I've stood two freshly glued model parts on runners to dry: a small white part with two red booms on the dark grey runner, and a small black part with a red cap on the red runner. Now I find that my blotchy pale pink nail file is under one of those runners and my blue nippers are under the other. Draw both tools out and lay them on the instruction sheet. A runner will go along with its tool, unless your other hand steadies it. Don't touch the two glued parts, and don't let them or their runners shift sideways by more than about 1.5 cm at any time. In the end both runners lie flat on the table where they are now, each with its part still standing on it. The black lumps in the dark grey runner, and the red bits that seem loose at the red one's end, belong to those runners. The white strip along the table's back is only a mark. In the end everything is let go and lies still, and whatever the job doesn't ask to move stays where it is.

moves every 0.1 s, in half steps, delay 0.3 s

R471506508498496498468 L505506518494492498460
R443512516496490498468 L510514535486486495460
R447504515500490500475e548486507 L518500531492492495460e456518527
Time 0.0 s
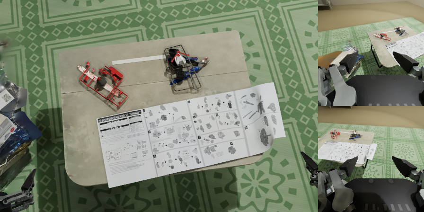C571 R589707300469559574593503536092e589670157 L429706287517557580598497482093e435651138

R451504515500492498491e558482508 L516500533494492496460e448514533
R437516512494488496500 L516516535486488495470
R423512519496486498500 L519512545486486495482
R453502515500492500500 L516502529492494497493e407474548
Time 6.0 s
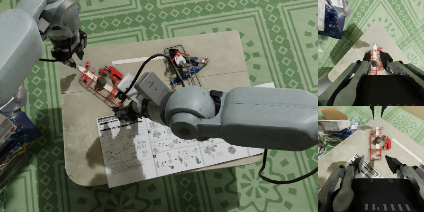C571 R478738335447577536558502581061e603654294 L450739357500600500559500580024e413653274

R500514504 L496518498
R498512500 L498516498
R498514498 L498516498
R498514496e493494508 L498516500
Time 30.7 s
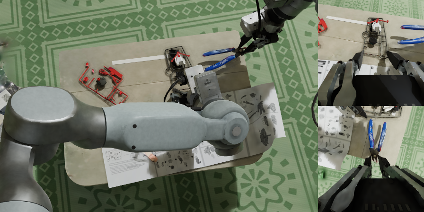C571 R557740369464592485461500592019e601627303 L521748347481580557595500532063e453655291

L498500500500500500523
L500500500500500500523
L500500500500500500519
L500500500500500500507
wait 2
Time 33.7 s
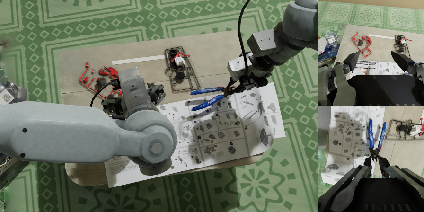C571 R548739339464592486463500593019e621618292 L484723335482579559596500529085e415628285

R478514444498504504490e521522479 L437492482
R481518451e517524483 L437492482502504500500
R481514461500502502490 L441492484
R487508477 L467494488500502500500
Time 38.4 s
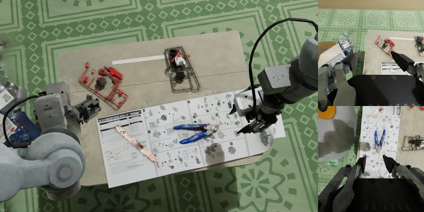C571 R548723315462592488471501596047e639614274 L451719327486577562598500522085e387616256

R498496504
R500498504
hold
hold
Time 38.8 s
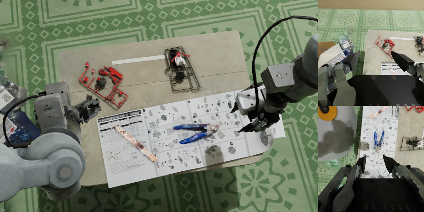C571 R548722314461591488470500596047e640614272 L451719327486577562598500522085e387616256

hold
hold
hold
hold
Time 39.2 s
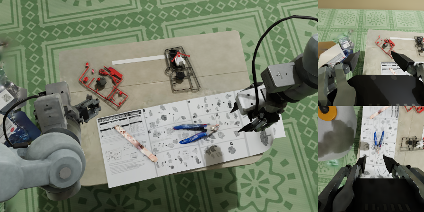C571 R548722315461591488470500596047e640614272 L451719327486577562598500522085e387616256

hold
hold
hold
hold
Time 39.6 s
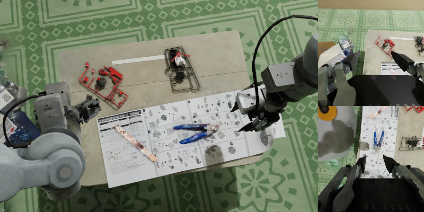C571 R548722315461591488471500596047e640614272 L451719327486577562598500522085e387616256

hold
hold
hold
hold
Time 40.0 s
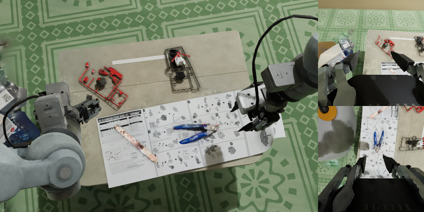C571 R548722315461591488471500596047e640614272 L451719327486577562598500522085e387616256

done
